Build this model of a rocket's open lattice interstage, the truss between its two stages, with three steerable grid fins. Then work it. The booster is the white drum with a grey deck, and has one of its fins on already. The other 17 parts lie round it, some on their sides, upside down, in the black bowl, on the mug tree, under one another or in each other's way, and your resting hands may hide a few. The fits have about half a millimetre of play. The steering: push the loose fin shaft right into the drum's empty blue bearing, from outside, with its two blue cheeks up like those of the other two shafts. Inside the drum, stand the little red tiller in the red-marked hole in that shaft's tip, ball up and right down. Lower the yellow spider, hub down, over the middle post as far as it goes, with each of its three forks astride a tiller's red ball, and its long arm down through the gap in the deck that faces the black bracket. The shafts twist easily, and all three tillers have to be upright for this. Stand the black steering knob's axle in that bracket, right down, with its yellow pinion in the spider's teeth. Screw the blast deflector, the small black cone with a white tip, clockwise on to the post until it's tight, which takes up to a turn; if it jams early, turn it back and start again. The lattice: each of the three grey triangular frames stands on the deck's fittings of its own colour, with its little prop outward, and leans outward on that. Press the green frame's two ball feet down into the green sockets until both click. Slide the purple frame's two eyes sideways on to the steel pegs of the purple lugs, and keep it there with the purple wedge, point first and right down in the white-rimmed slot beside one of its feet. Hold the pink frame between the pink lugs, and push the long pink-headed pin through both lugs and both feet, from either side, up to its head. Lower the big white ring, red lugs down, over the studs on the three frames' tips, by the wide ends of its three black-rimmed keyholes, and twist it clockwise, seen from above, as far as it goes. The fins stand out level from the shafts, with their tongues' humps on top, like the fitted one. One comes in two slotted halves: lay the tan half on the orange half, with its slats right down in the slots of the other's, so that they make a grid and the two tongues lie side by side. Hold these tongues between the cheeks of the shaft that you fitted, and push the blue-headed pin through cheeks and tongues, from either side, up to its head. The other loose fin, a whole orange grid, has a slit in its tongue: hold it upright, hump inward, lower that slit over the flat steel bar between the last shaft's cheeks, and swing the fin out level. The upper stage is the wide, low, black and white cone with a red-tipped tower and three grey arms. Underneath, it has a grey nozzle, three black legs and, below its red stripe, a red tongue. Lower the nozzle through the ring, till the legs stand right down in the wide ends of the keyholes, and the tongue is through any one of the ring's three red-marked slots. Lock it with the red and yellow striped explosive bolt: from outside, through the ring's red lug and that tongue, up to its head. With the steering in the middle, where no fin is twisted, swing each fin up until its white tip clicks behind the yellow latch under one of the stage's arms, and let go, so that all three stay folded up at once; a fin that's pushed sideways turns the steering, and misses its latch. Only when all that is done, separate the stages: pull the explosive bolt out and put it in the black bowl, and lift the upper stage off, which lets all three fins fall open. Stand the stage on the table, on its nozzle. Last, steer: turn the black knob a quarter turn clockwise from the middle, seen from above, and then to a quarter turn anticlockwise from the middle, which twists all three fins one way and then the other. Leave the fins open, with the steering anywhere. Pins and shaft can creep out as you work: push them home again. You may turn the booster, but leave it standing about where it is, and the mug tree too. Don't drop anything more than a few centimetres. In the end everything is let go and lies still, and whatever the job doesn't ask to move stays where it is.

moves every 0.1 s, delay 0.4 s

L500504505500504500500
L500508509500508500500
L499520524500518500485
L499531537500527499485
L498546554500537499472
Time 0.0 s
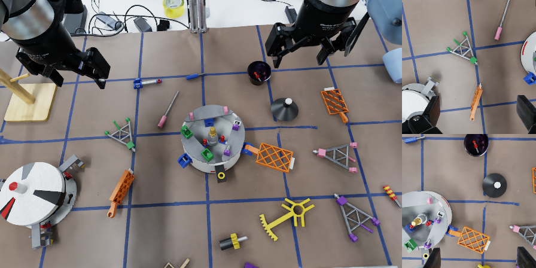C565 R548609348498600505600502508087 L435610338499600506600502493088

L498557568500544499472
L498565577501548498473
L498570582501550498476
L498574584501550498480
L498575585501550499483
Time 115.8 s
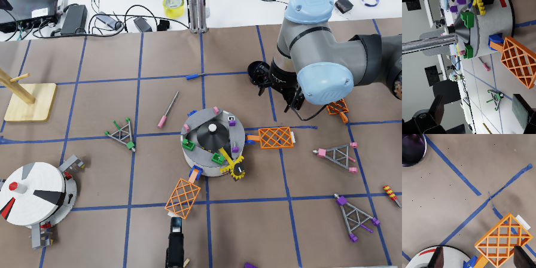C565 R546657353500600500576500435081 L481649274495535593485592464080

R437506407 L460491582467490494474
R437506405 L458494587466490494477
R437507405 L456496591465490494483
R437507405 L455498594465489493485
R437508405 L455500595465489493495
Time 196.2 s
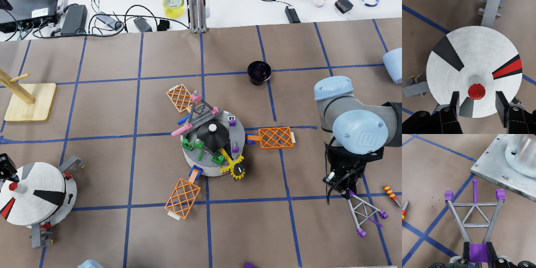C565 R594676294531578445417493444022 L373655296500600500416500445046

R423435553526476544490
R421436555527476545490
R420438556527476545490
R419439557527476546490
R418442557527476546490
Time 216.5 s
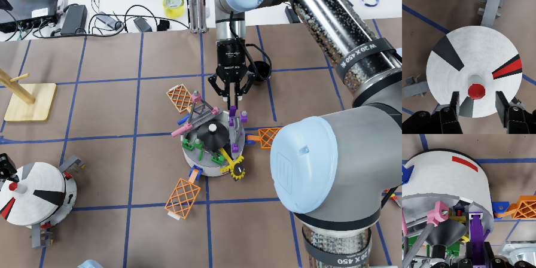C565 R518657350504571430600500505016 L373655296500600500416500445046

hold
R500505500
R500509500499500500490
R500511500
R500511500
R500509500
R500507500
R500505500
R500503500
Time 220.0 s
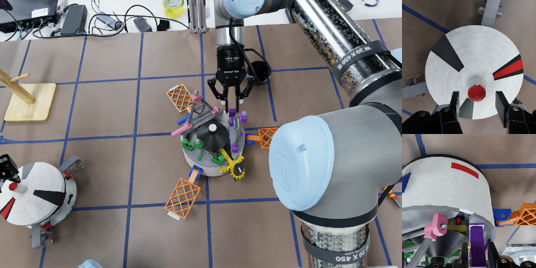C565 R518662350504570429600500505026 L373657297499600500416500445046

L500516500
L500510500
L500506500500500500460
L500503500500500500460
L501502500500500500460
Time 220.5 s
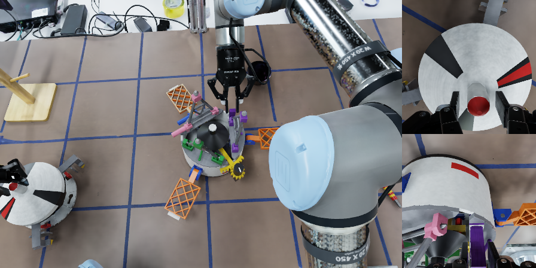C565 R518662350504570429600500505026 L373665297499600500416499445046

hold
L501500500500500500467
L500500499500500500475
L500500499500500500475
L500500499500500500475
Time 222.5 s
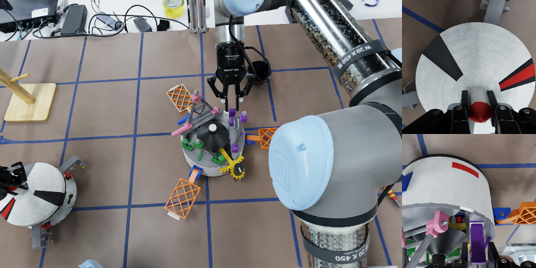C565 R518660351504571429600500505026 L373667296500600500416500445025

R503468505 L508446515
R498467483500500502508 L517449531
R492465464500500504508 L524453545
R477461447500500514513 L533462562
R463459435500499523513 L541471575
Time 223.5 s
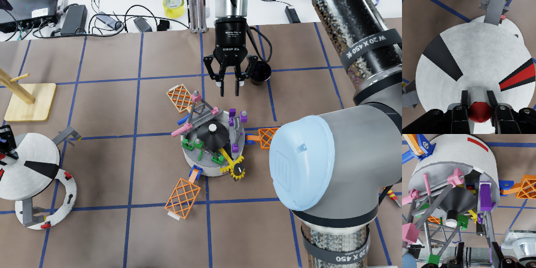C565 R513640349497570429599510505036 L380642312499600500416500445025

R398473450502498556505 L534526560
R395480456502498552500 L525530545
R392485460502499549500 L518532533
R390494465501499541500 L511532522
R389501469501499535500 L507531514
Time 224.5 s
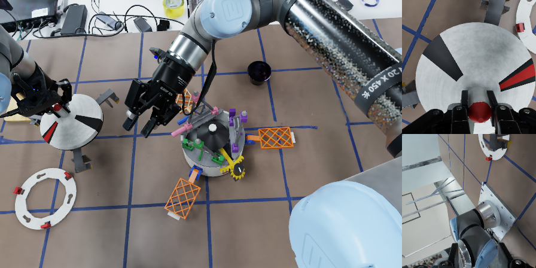C565 R457624316441536428545589508049 L399653347499600500416499445025

R475512495 L499525500
R487507497 L499520500
R493504499 L499515500
R496503499 L499509500
R498503499 L499505500
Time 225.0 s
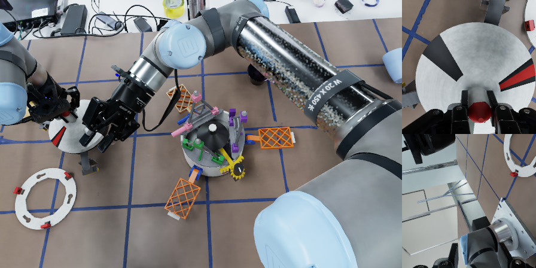C565 R434629310437530428535593508049 L399663348499600500416499445025

R499502500
hold
hold
hold
hold
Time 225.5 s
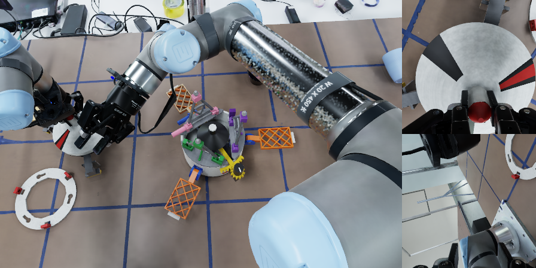C565 R432631310437530428534594508049 L399668348499600500416499445025

hold
L500500500500500500514
L500500500500500500514
L500500500500500500514
L500500499500500500514
L500499499500500500512
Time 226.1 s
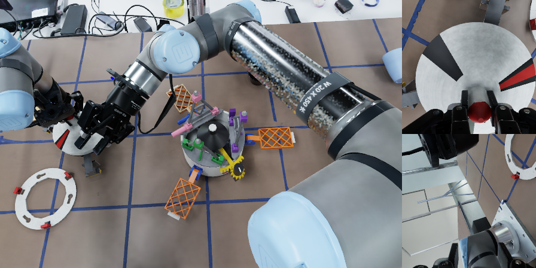C565 R432631310437529428534594508049 L399668348499600500416500445025

hold
hold
L500498500
hold
hold
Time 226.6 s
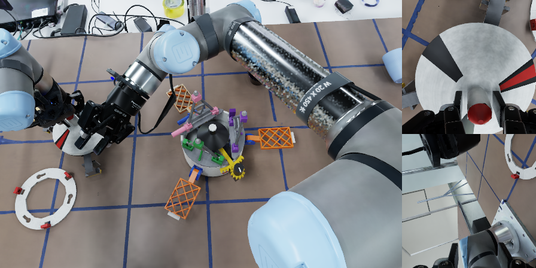C565 R432631310437529428534594508049 L399668348499600500416500445039

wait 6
L500493500
L500485500
L500472500
L500462500
L500454500
L500449499
L495449495499503500500
L491450491498506500500
L478460481496512499494
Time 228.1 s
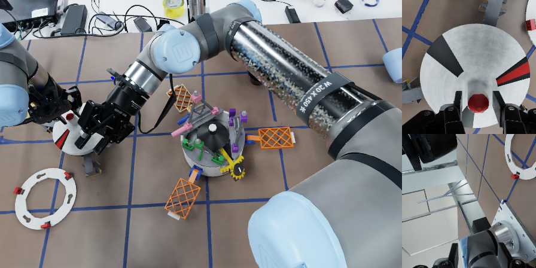C565 R432631310437530428534594508049 L399662348499600500416500445039

L468469472495518499494
L451486458493525499489
L438501446491530499489
L429517438490534498489
L423529432490536498490
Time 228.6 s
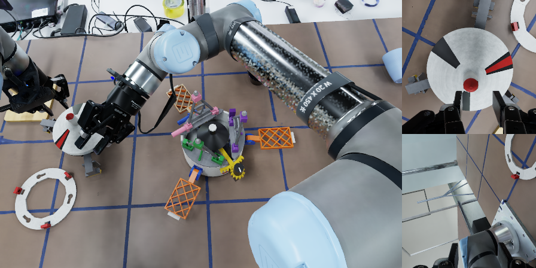C565 R432631310437530428534594508049 L397647346499600499414499450039

L422539430490536498494
L422546430490535498495
L426553433490533498500
L431558436491531498500
L443560446493525498500
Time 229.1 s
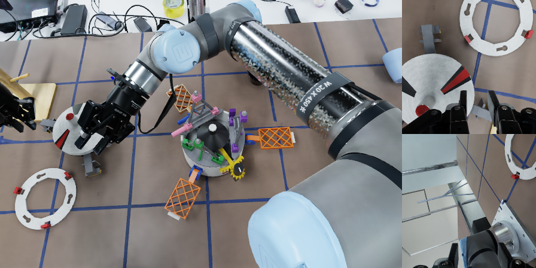C565 R432631310437530428534594508049 L379648330499600490402497479027

L454562454494519499500
L468560466496512499500
L478558474497507499500
L487555482498504499500
L493553486
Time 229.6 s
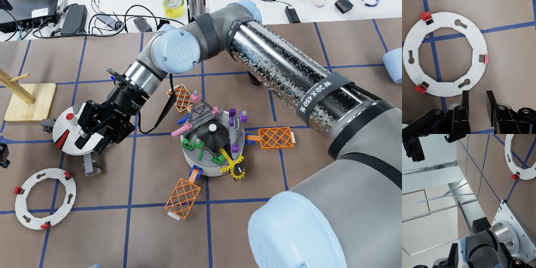C565 R432631310437529428534594508049 L358663311496598482401499512024

L496548490
L498543492
L499531494
L500520496
L500512497
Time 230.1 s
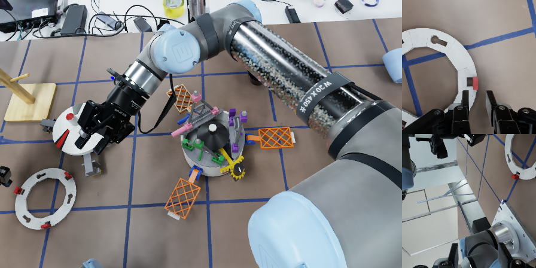C565 R432631310437529428534594508049 L351679303496598480402500520024

L500506498
L500504498
L500503499
L501502499
hold
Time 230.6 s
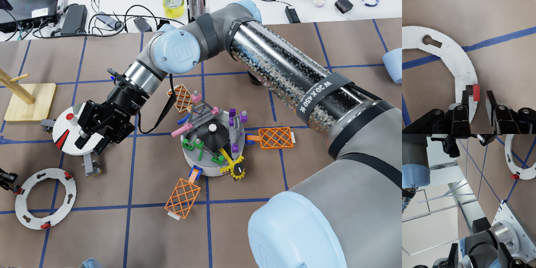C565 R432631310437529428534594508049 L350688302496598480402500521024

hold
hold
hold
hold
L499503499500499501500
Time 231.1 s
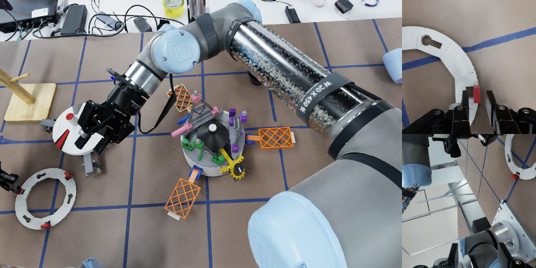C565 R432631310437529428534594508049 L350689301496598479402500521024

L499507497500498500500
L499512497
L499515496
L499515497
L499514498
L499510499
L499507499
L499504500501500500476
L499502500501500500476
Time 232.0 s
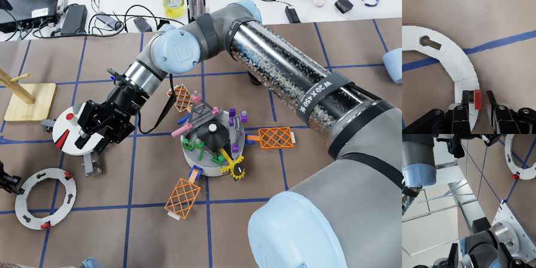C565 R432631310437529428534594508049 L350693300496598479402500519024

L500501500501500500476
hold
L500500500500500500489
L500500500500500500491
L500500500500500500491
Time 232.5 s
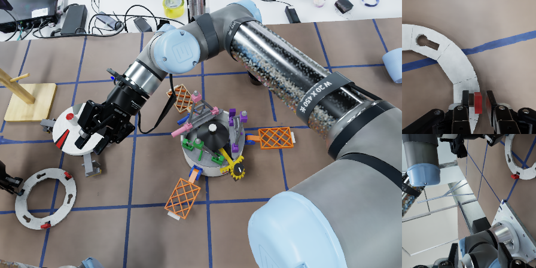C565 R432631310437529428534594508049 L350695300496598479402500519024

L500500500500500500491
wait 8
L500493500
L500486500
L500474500
L499463501
L502454502503500498491
L506447503506499495492
L517439505514499486491
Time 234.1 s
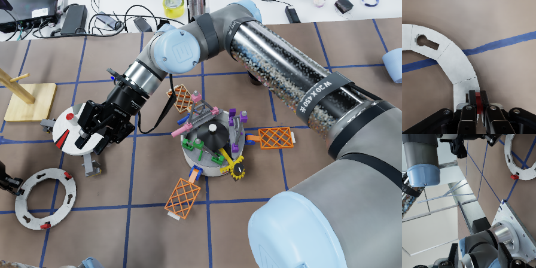C565 R432631310437529428534594508049 L350695300496598479402500519009

L527434508522499479491
L542430511531498469491
L553428514539498462491
L562429517544498458491
L567431518547497455491
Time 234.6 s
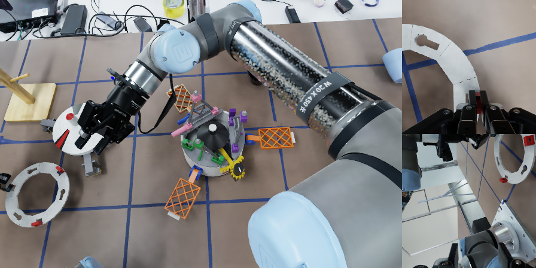C565 R432631310437529428534594508049 L351682300499598483402503519009

L570433519549497454491
L571435520549496453491
L570438520549495454492
L568440520548495454492
L562444518545495457491
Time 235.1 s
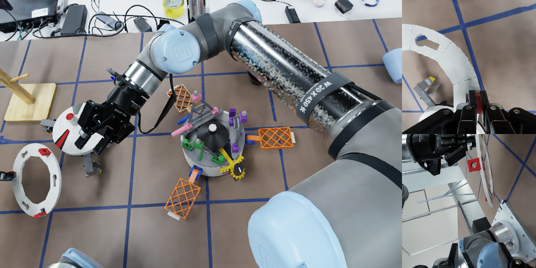C565 R432631310437529428534594508049 L366663304535592518408531524009

L557448517542495459492
L551454515538495463492
L547458513534495466492
L538466510526496473491
L532472508520496480492
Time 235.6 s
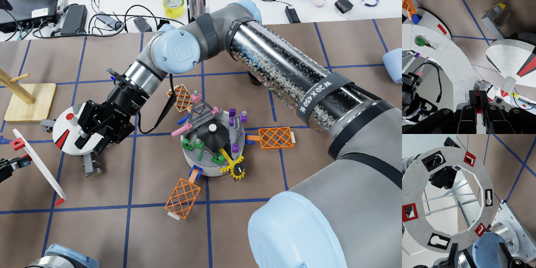C565 R432631310437529428534594508049 L391643310572539558431555547009

L521481506512497487492
L513488504507498492492
L507493502503499496492
L503496501
L502498500
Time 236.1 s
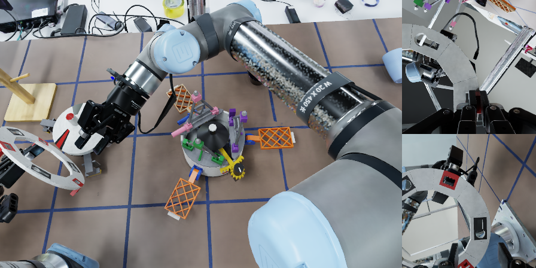C565 R432631310437529428534594508049 L405632314575494566448556564009

hold
hold
hold
hold
hold
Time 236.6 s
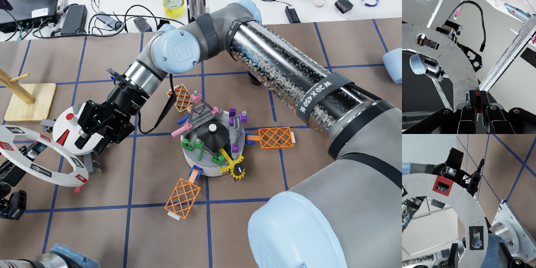C565 R432631310437529428534594508049 L407629315573487567449555566009

R495502495
R491504491
R487506486
R484507483501500501500
R484506482
R485506483
R486505484
R487504485
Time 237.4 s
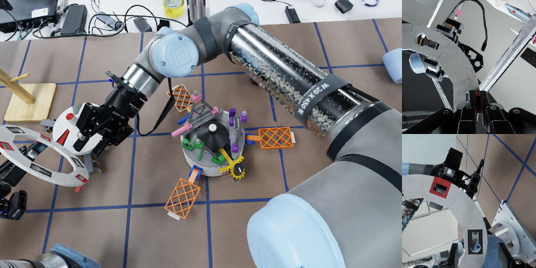C565 R430632308437530428534594508049 L407629315573487567450556566009

R491503489
R494501492
R496500495500500500460
R498499497500500500460
R499499498500500500460
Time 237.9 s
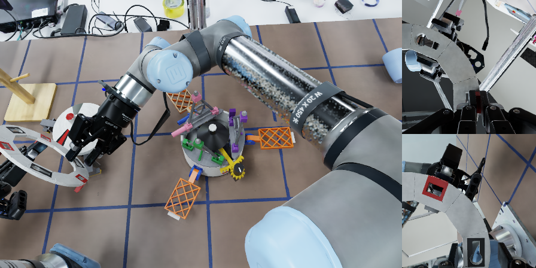C565 R426634303437530428534594509049 L407629315573487567449555566009

R499499499
R500499499500500500465
R500499499500500500466
R500499499500499500466
hold
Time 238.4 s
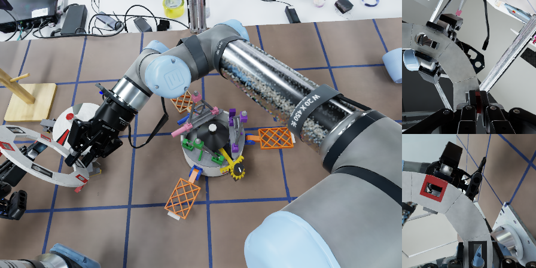C565 R425634302437530428534594509034 L407629315573487567449555566009

hold
hold
hold
R500502501
R500501501
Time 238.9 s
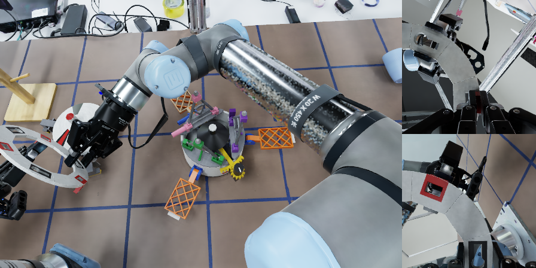C565 R425634301437530428534594509034 L407629314573487567450556566009

hold
hold
L500500500500500500516
L500500500500500500516
L500500500500500500516
L500500500500500500516
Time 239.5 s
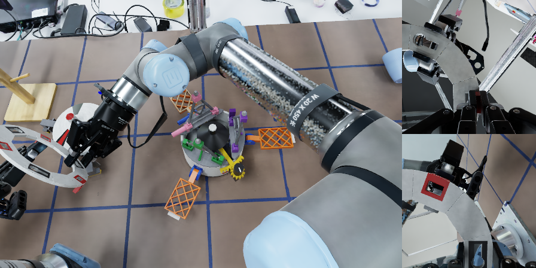C565 R425634302438530428534594509034 L407629315573487567449555566009

L500500500500500500508
hold
hold
hold
hold
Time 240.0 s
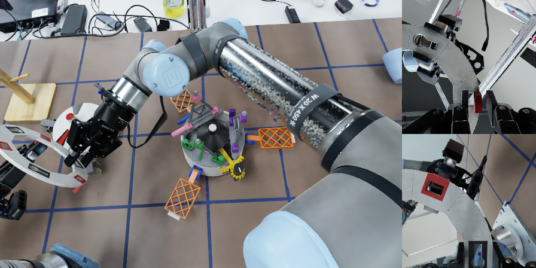C565 R425634302438530428534594509034 L407629315573487567449555566025

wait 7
L495501495
L489502491
L480503482
L472505475
R504498505 L467506471501502501500
R508496510 L464506469502503503500
R517493518501501499490 L466507474505509509500
R524491524501501498490 L468506479507513515500
R537488530504503494490 L475506491511522524507
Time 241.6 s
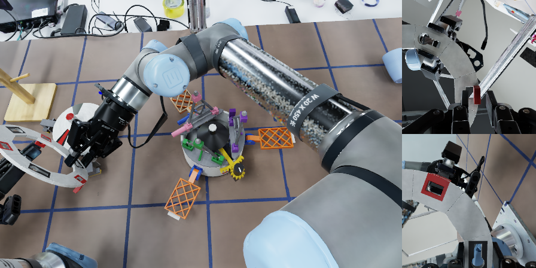C565 R425634302438530428534594509034 L403630311573487567449555566025

R548485534507504490490 L481506501515529532507
R566481537512507483490 L488506512518535539511
R580480539515509477490 L494505521521539543511
R592479539519511471490 L499504529522541546509
R600479538521512468490 L503504535523542547508
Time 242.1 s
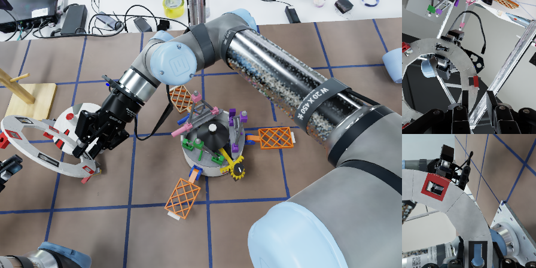C565 R430632307437532429536593510034 L394632304581493558451545574025

R605480536523514465490 L505503539523543547508
R608481534524514464490 L507503542523543547508
R610482533525515463490 L509503545523543547508
R611483532525515463490 L509503547523542548507
R612485530525515463490 L510503549523542548500
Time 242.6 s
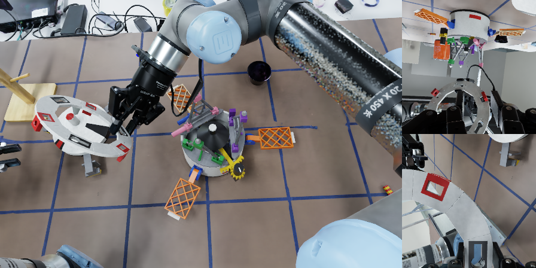C565 R454626319443557441558579521034 L392634310594525524473510596037

R613487530525515462490 L511503550523542548500
R608493527524515464490 L511505552523542548500
R602499525523514466490 L511506553523542548500
R587509521520512471490 L511511553523542547500
R574517518517509476490 L511514553523542547500
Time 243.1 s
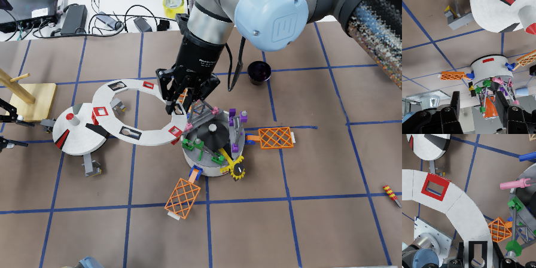C565 R486621329464588468585545527034 L394636323574567495520486597045

R554525513512507483490 L511521548520536540500
R539531510508504489490 L510527542517531534500
R524535506505503493490 L508534532513522524500
R514537503502502496490 L506540523509515517500
R507534502 L504540514505509510500
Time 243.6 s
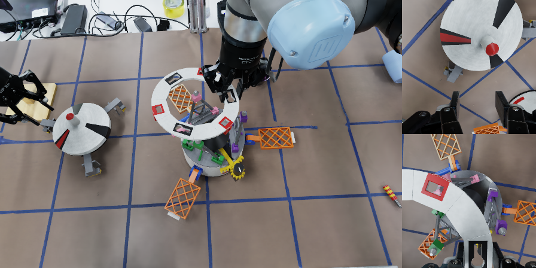C565 R513621336491599491597511522034 L397639336533594489563487577046

R504532501 L502537507503505506500
R502524501 L501527503501502503500
R501517500 L501518501
R501510500 L501510500
R500506500 L500505500
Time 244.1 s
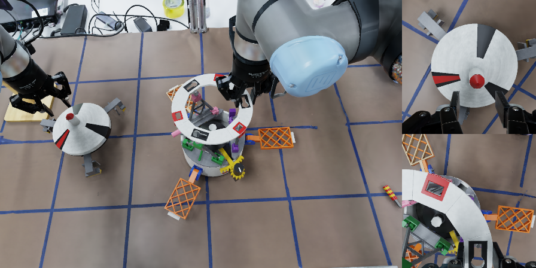C565 R522631339500600498598500519034 L399648347502600499583499556046

R500504500 L500503500
R500503501
R500502501
hold
hold
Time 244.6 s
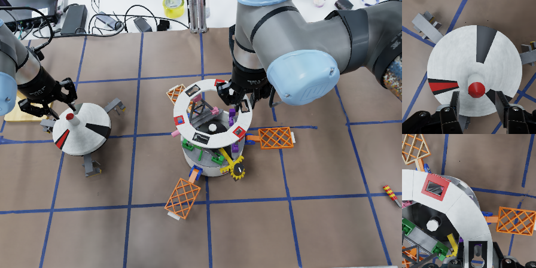C565 R523636339500600498598500519034 L399655348500600500584500555046

hold
hold
hold
R500502500
R500504500
